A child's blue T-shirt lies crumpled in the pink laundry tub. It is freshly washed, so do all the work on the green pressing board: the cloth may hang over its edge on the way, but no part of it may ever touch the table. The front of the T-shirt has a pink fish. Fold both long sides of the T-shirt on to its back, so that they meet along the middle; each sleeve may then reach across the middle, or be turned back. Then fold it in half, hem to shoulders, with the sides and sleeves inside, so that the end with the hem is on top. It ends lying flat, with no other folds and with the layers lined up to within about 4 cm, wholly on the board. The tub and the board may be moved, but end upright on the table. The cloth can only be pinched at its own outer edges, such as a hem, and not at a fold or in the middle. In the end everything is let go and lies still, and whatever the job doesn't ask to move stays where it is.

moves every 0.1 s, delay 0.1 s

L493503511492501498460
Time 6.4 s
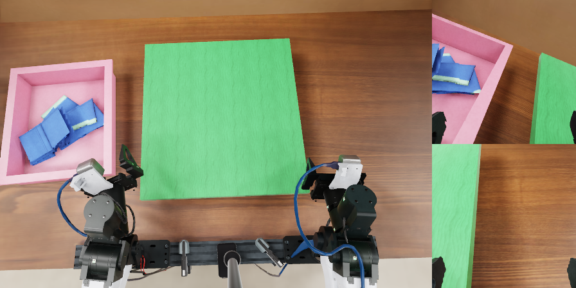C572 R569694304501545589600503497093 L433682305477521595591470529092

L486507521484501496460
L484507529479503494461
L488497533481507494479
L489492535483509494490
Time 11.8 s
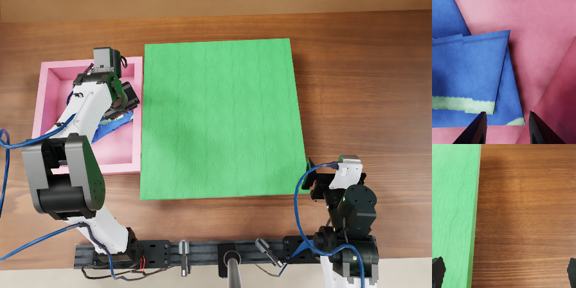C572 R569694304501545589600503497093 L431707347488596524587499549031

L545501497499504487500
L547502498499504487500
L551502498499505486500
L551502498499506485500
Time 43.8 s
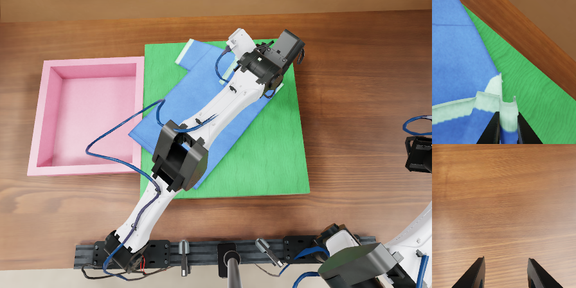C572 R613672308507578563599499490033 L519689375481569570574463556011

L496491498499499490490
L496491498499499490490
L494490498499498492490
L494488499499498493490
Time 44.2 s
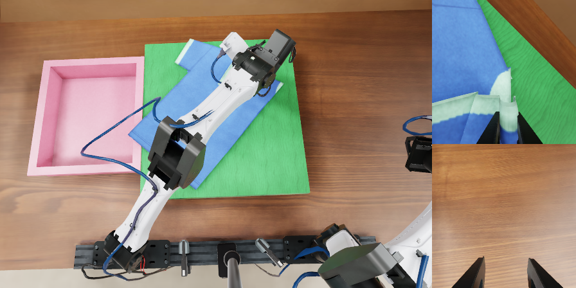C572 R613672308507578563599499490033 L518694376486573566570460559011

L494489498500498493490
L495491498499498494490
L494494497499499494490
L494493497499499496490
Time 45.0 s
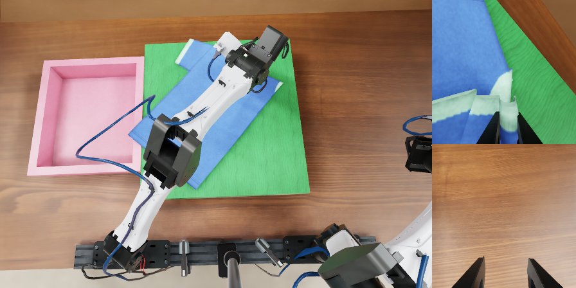C572 R613672308507578563599499490033 L517695377492576565565455561011

L494491496
L495491496
L497492498
L499492499
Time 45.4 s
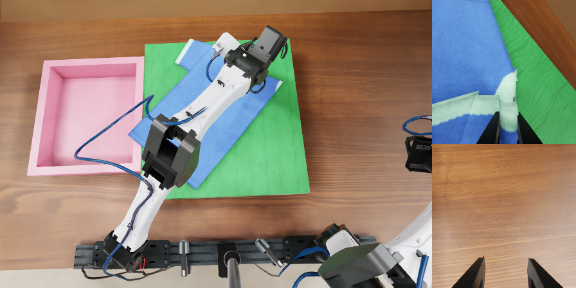C572 R613672308507578563599499490033 L516694376491577564565456562011

L499493500
L500494500
L500497500
hold
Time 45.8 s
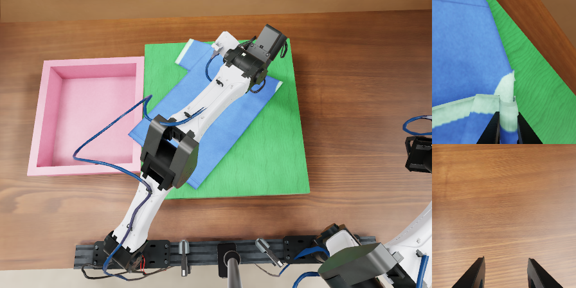C572 R613672308507578563599499490033 L516693376492576564565455562011

hold
hold
L500500500500500500522
L500499500500500500522
L500500500500500500516
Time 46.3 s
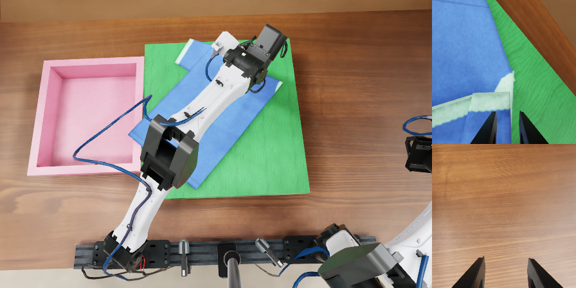C572 R613672308507578563599499490033 L516693376492576564565455562024

hold
hold
hold
L500496500
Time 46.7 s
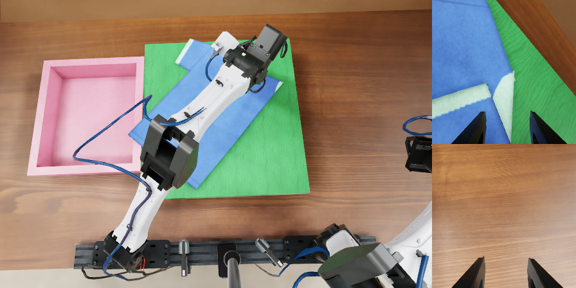C572 R613672308507578563599499490033 L516693376492576564565455562032

L500492499
L500475498
L502458498502501499500
L501454501503506500500
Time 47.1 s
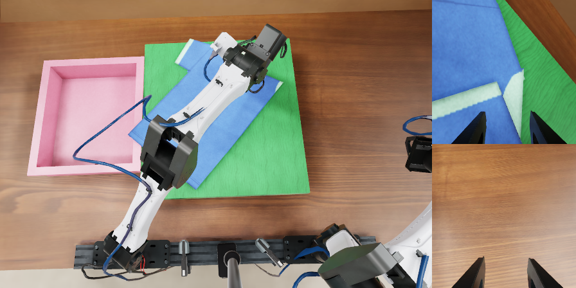C572 R613672308507578563599499490033 L514690374490578561566459563032

L498464500501511502500
L492482499497518507500
L489491501495522509500
L486498500494525511500
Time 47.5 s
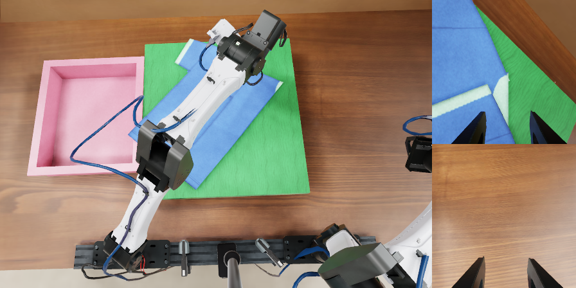C572 R613672308507578563599499490033 L512680374493578562572461557032

L487504499493527512500
L488507497492529512500
L489506497492529512500
L489505498493529512500
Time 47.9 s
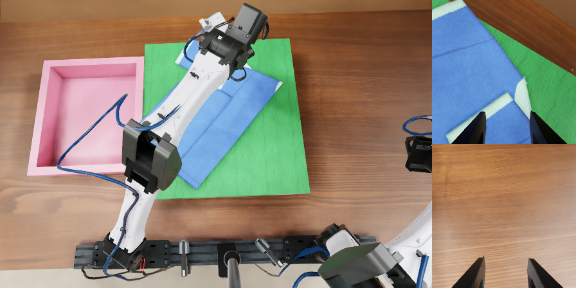C572 R613672308507578563599499490033 L505680373497582557586473542032

L489504498493530512500
L488506496492530512500
L488506496492530512500
L488505496493530511500
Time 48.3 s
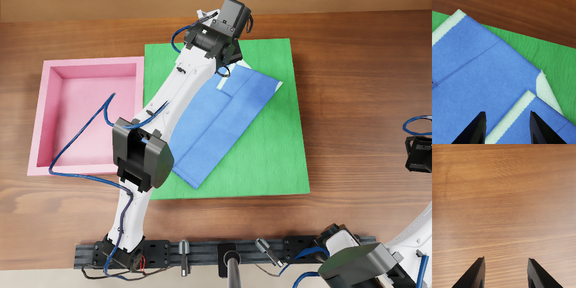C572 R613672308507578563599499490033 L499681373501586551597486521032

L489503497493530510500
L489501497494530510500
L490499500494529510500
L491498502495529509500
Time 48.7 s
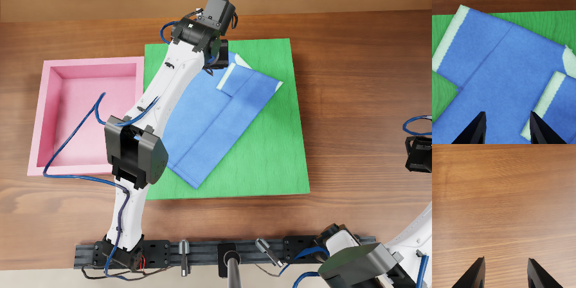C572 R613672308507578563599499490033 L492682370502591541600499497032

L491501505495529509500
L490514503493530510500
L490520504492530511500
L490524503491530512500
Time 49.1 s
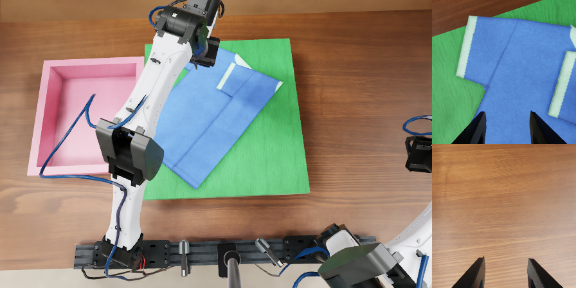C572 R613672308507578563599499490033 L486677370502593537596509473032

L490524504492529512500
L488527504493527510500
L485531503493525509500
L485537501493519506500
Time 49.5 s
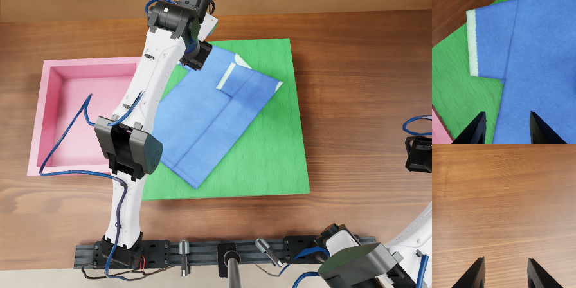C572 R613672308507578563599499490033 L480679370499595531585517450032

L488535499494514504500
L492524498496509501500
L496511499499507499500
L498505500501505498500
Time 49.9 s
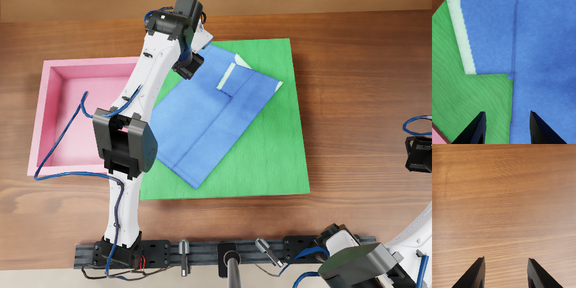C572 R613672308507578563599499490033 L475691369496597524578518440032

L499505500500504497500
L499507500499504498500
L499509500499504498500
L499509501500503498500
